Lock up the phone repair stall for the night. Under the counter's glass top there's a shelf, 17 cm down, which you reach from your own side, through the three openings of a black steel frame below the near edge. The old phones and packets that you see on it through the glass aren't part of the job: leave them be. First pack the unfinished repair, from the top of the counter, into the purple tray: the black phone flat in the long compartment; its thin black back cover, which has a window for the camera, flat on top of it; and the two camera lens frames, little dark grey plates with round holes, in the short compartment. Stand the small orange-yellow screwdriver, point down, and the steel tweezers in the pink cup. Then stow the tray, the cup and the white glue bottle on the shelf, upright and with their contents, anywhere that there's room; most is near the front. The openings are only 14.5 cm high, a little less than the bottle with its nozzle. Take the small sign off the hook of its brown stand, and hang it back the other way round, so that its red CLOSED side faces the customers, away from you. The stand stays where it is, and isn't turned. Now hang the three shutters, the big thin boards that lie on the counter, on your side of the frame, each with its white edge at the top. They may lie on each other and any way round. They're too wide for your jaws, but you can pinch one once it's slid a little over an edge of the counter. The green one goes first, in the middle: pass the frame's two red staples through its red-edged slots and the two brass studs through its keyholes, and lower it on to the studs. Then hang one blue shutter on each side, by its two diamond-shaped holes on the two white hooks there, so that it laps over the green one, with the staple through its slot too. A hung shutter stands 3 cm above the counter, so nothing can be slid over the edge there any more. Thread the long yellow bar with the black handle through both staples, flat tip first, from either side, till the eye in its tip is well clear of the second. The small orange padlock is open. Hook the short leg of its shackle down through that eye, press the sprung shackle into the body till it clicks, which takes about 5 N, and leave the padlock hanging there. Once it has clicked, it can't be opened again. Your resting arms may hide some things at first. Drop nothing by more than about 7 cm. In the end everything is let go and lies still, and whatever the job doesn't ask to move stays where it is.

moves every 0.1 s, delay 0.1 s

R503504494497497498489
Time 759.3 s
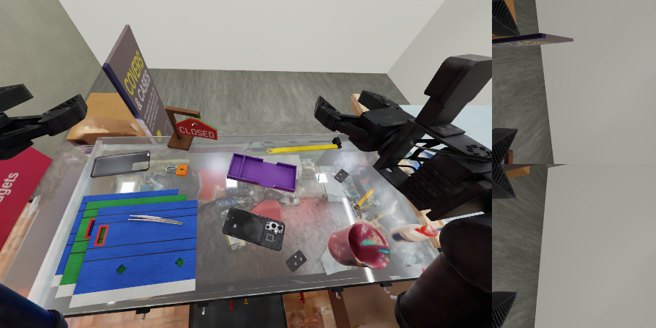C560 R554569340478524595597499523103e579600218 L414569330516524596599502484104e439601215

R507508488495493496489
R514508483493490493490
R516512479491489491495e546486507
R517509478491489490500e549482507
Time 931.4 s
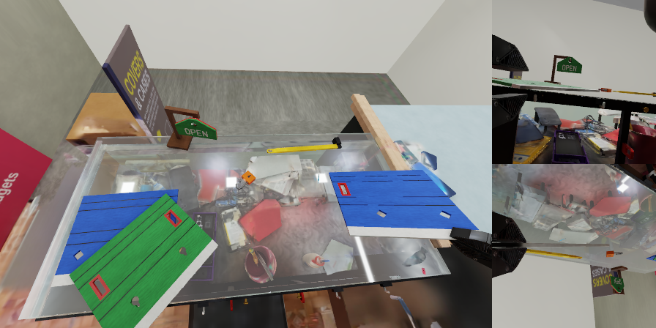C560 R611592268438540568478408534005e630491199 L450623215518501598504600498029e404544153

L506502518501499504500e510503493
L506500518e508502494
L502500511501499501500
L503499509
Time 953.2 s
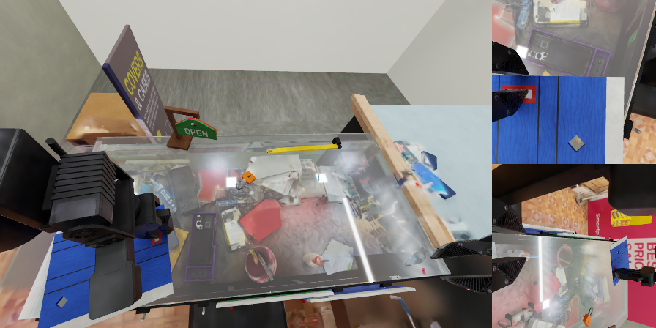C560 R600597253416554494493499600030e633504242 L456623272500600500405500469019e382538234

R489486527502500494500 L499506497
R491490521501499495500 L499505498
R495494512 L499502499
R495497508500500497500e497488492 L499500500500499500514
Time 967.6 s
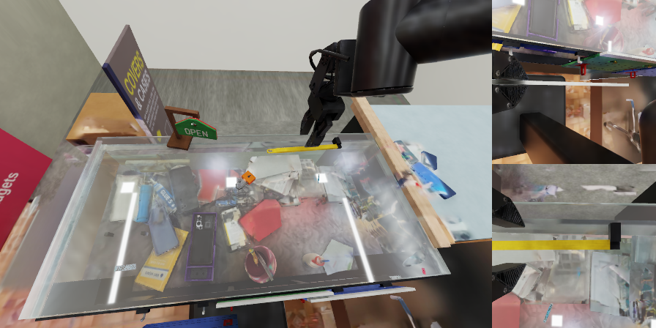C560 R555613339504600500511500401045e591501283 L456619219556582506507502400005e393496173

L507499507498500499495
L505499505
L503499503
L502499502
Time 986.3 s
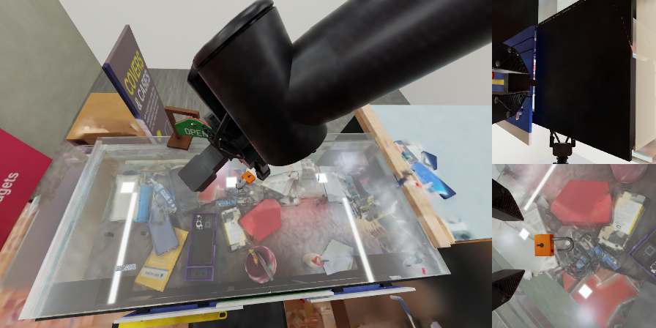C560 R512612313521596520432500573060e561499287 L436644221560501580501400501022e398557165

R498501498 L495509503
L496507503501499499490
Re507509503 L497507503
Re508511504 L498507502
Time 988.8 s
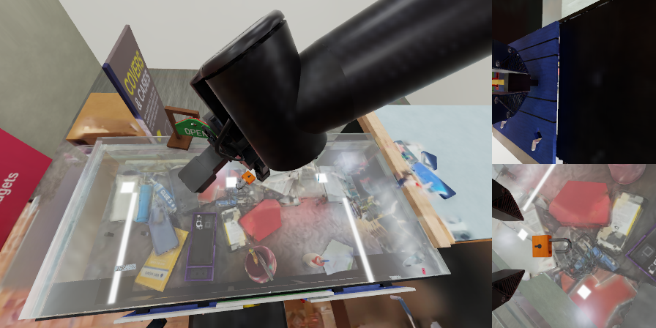C560 R512612313520596519432500573060e564503289 L459650226560500580500400500022e408565161

L519498502
L521499502
L523499501
L515499502
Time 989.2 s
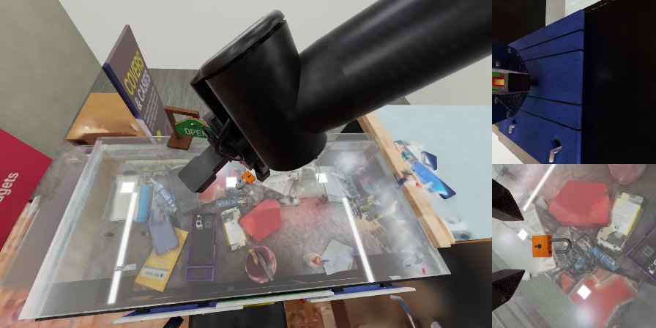C560 R512612313520596519432500573060e564503289 L468649226560500580500400500022e413566158

L512499502
L512499502
L511499501
L509499502
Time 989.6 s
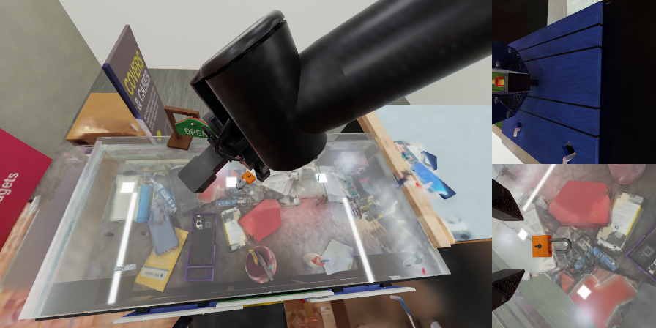C560 R512612313520596519432500573060e564503289 L473649226560500580499400500022e415568157

L508499502
L508499501
L508499501
L508499501
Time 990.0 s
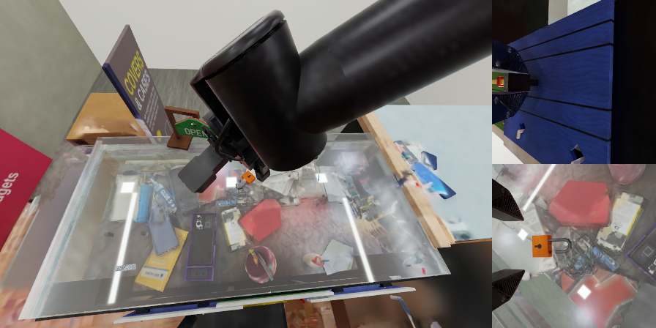C560 R512612313520596519432500573060e564503289 L476649226560500580499400500022e417568157

L504499501
L502499501
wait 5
R500513501500499500500 L506498502501501501490
R501526503 L511498503
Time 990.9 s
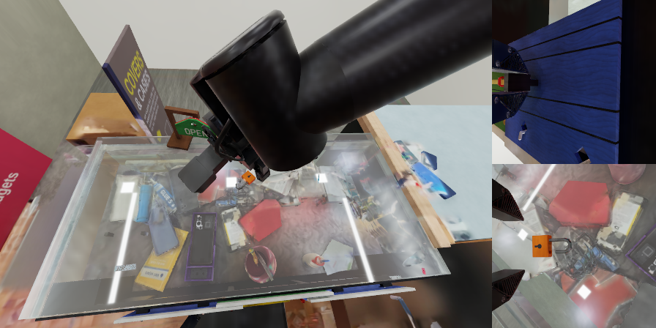C560 R512613313520596520431499573060e564504289 L478649227560500580500400500022e418569156

R502532501 L514498502
R501530500e500528506 L515499501
R500518499e504521505 L516499501
R501508496 L517499502
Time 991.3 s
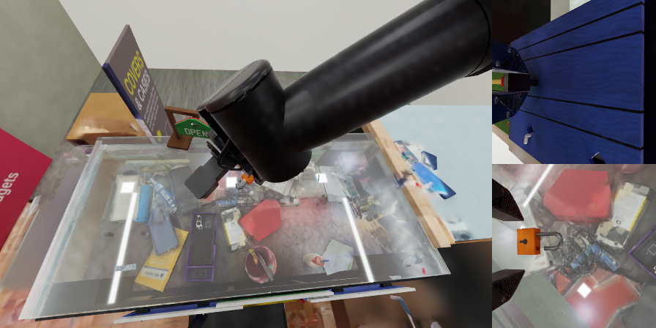C560 R512623314520596520431499572060e563511291 L483649227560500580501400500022e420569156

R499500499499500501460 L517499502
R500500500500500500460 L518498502
R500500500500500500467 L518498502
R500500500500499500485e506509501 L516498501
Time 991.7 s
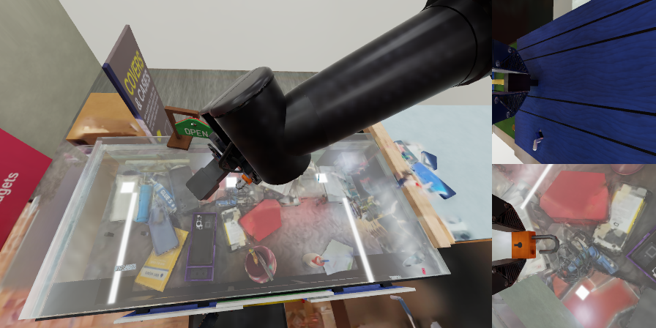C560 R512624314520596519431500572034e564514291 L490649228560500580501400500022e423571155

R500500500500499500485e507510502 L513498501
R500502497499501500485 L508498501
L507498501
L508498501
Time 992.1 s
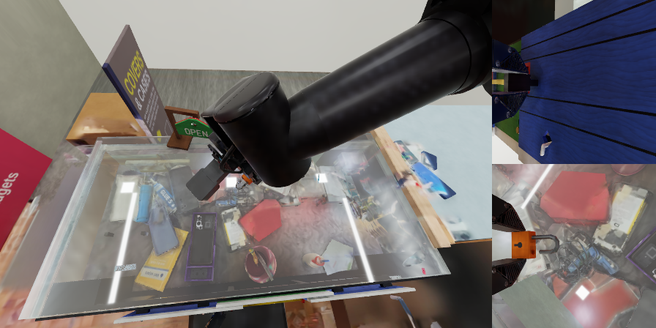C560 R512624313520596519431500572034e565516292 L494649228560501580501400500022e425572154

L510498501
Re505507501 L509498501
Re506509501 L509498501
R500502499 L508498501
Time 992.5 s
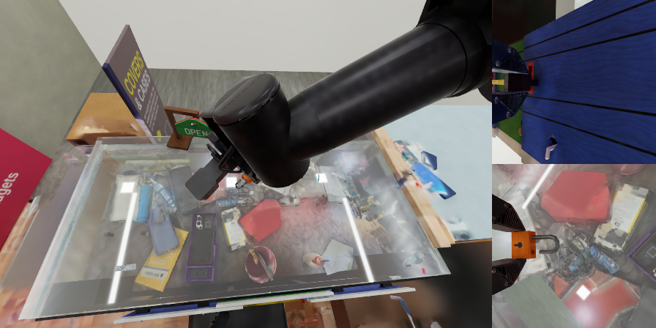C560 R512624314520596519431500572034e566517292 L497649228560501580501400500022e427572154

L505498501501501500523
L502498501501501500523
L500499500500500500519e504499498
L499502499500500500507e504499497
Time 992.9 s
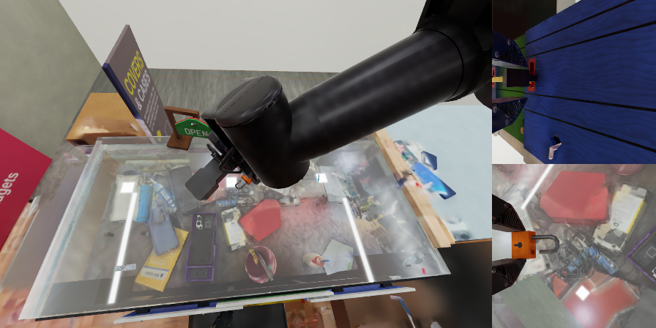C560 R512624313520596519431500572034e566518292 L499648229561499579500400499040e428573154

L498502499
L499503499
L499502499
L499502499
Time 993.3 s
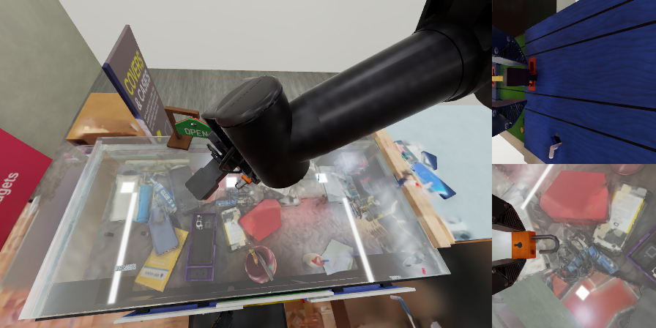C560 R512624314520596519431500572034e567518292 L499648229561499579500400498043e429573154

L498502499
L498502499
L499502498
L499503498
L499503498
L498502499
L499502499
L499502499
L498503498
L498503498
L499502499
L499502499
L498502499
L498503498
L498503498
R504486498500500502490 L489503487
R507472496499501504490 L480502475
R503475500500501503490 L484505479
R511488496499502508490 L481504484500502507500
R524496487497504513490 L472501486502503512500
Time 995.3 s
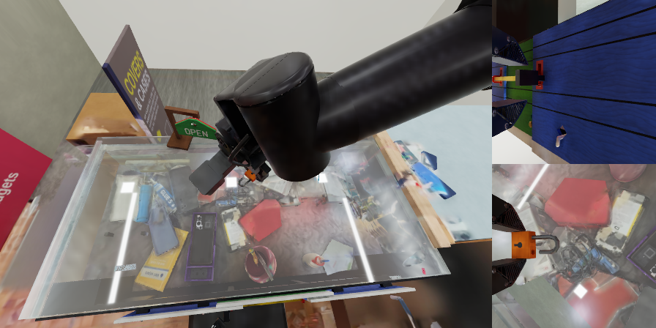C560 R515618312516597518432498573034e575515290 L494648223561499579501400497043e427570152

R524497488497505511490 L475502486501503511500
R521497485497505511490 L479501490502503511500
R523496482497505514490 L478500494503503514500
R522496485497504511490 L480500495502503512500
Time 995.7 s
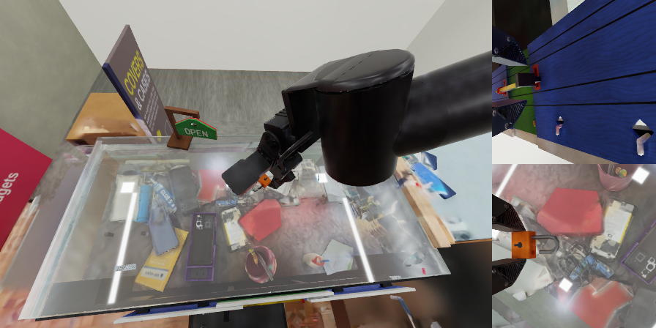C560 R524617307500599513438490577034e595517285 L485648220564505577517402493043e421565151

R520495482497504511490 L481499494502503511500
R522494478497505513490 L479500495503504513500e492484495
R522495480497506511490 L480500495503503512500e494486496
R520494479498505511490 L479500495502502512500
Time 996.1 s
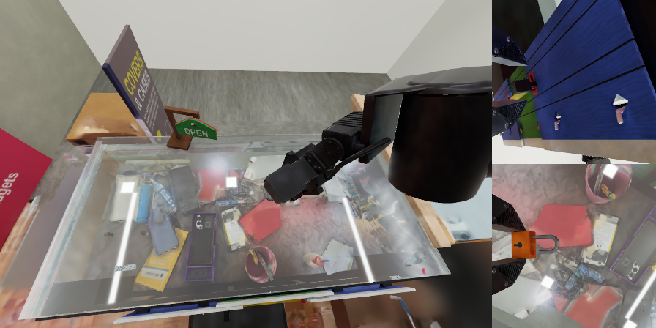C560 R533616299484598508445484582034e617520271 L478647218566512574533407486043e417559150

R519492475498505512490 L480500494502503513500
R520493474497506511490 L480500495503503512500
R518492473498506511490 L481500495503503512500
R517492470498506511490 L480500496502503512500
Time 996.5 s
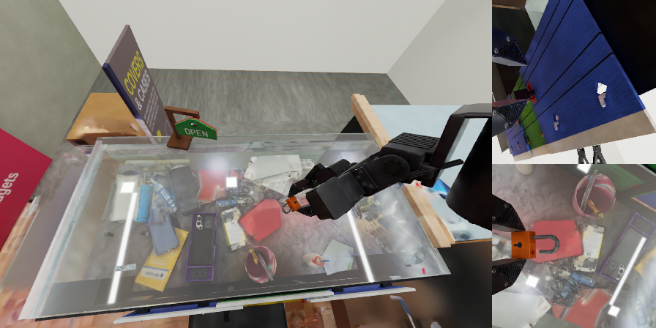C560 R541614288469595507454479586034e632525250 L471646217566520573548414480043e414554150

R517492468497506512490 L479500495502503512500
R510495482498504507490 L487500496501502508500
R510496481498505506490 L487500496501502508500
R511493473499505509490 L484499497503503510500
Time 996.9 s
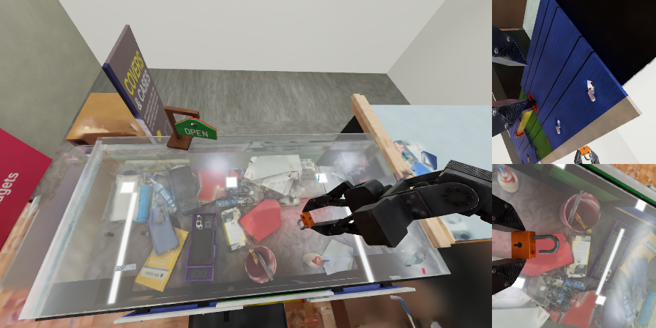C560 R546612278457590506462476590034e639531223 L465646217565527571558422476043e411550150

R514494466497507511490 L480500496503503512500e498488497
R510497478498505507490 L486501496501502508500e500491497
R509497478498505507490 L485500497501501508500
R509495471498506509490 L483500497502502510500
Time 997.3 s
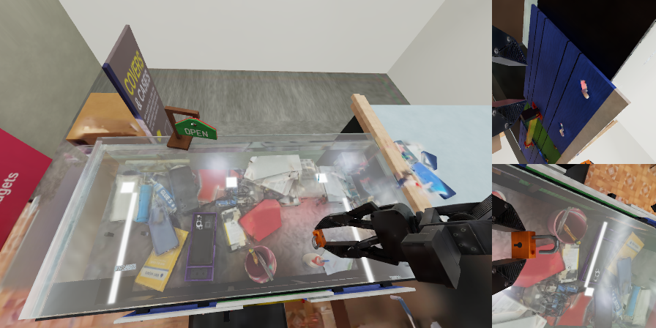C560 R550610267447584507471474592034e637534197 L459645216564532570567432471043e410547149

R513497467498508509490 L480500496503503512500
R510499478498505506490e478498456 L486500496502502508500
R509500478498506506490e476496461 L485500496501502508500
R507499473499507509490 L481500496502503511500
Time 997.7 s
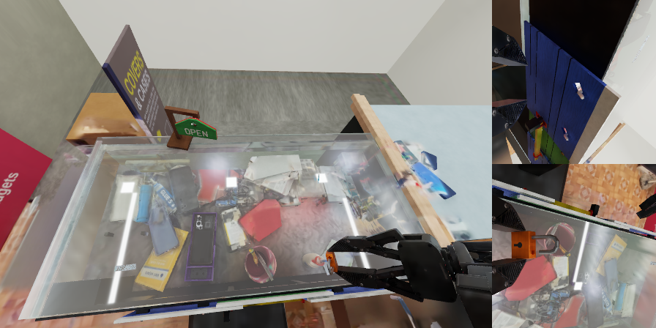C560 R553608256438578509481474595034e628532176 L454645215561537570574442466043e409544149

R510501466497509510490 L478499496503503513500
R510505465496510510490 L478500495503503514500
R508507465497510510490 L477500495503503514500
R506507470497509509490 L479499496503502512500
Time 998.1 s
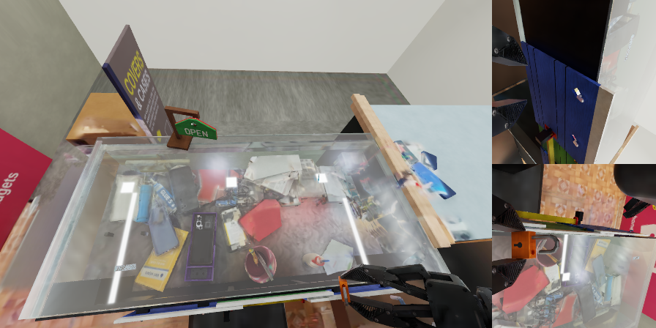C560 R556609243428568515496475597034e616527162 L446644215557544569581458459043e408540149

R505511472497510510490 L477499495503502513500
R504515471497511512490 L474499495503503515500
R504514477497509508490 L479500496502502511500
R502518482498510508490e487515492 L478499496503502512500e510493493
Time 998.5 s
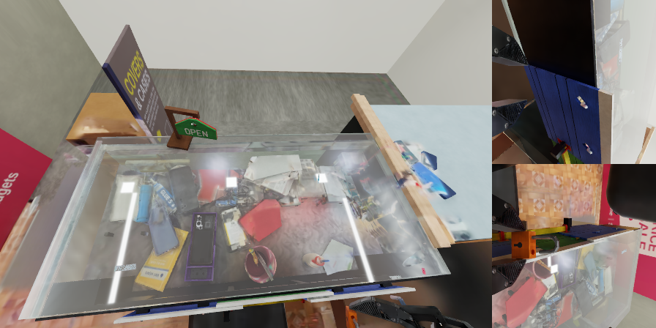C560 R558613230421558522512479597034e609526156 L439643214552550569585475454043e409536147

R501524483499512511490 L474499495504503516500e513493490
R501520488498509508490 L478499497503501512500
R500522494499509507490 L483499497502501508500
R499528497500511509490 L483499497502502509500
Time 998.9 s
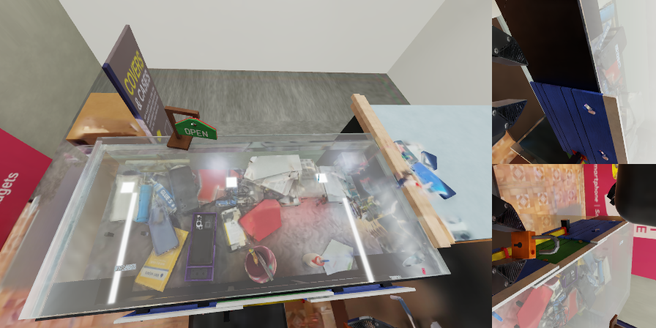C560 R558621224419549532527484595034e605532153 L432642213546555570586492450043e412534145

R499527497499509508490 L485500498501501508500
R499527503499509507490 L491500498500500504500
R499532506500511508490 L496500499
R498533506500511508490 L497500499
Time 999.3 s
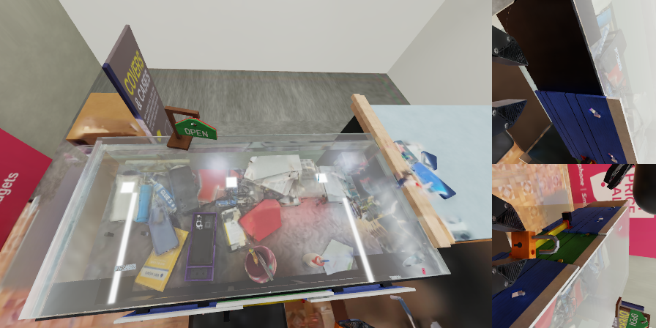C560 R558632222419541542542490590034e603544154 L428642212543557570585499448043e413533144

R498533510500510507490 L498501499
R499532512500510506490 L498501499
R498529512500508505490 L498501499
R498524510500507504490 L498501499
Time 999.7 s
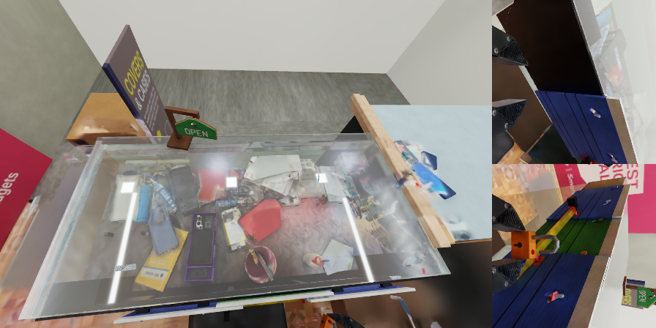C560 R557645224422534553554495584034e598559158 L428642212543557570585499448043e413533144

R500514508501504503490 L497501499
R500511507501503502490e501515511 L497501499
R500511508501503502490e501514511 L498501499
R499511506500502502490 L498500499
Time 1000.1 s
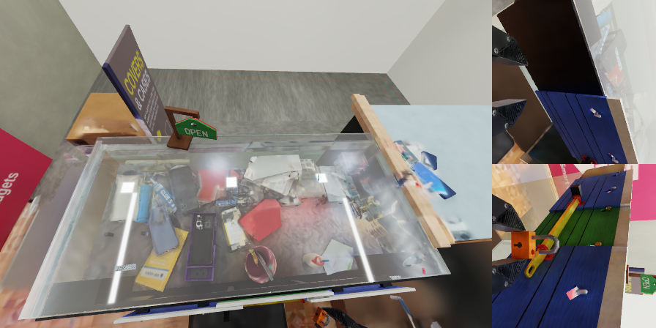C560 R557651226424530558560498580034e596567162 L428642212543557570585499448043e413533144

R500509506500502502490 L498500499
R500507506501502501490 L498500499
R500507505501502501490
R500507505500502501490
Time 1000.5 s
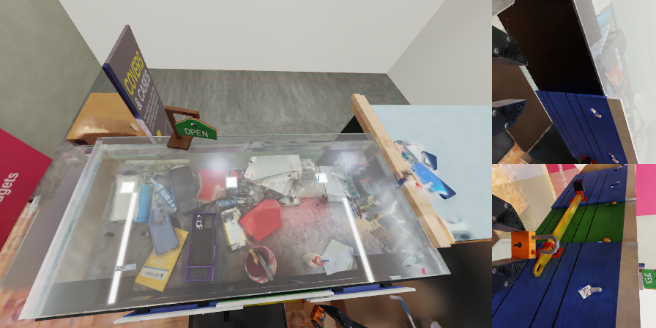C560 R556655227425529560562499578034e595571165 L428642212543557570585499448043e413533144

R500507506500502501490
R500505505
R501502504
R501500504
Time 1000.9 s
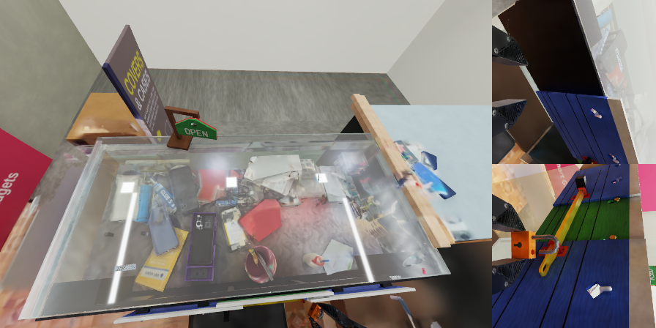C560 R556657227426528561564500577034e594574166 L427642212543557570586500448043e413533144

R501500503
R501500503
R501500503
R501499503
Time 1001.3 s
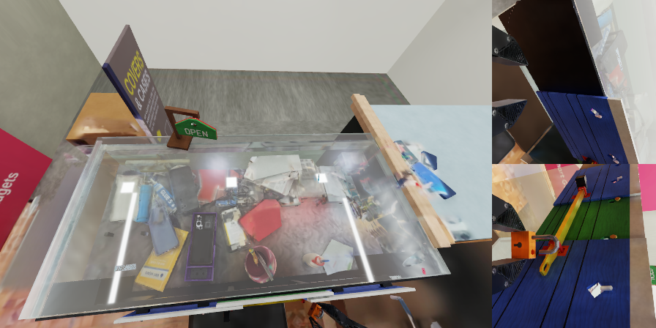C560 R556657227426528561564500577034e594574167 L427642212543557570586500448043e413533144

R501499503
R501499503
R501500503
R501500503
R501500503
R501500502
R501500502
R501499507501501501490
R502499511
R501499509
R501500508
R501500509
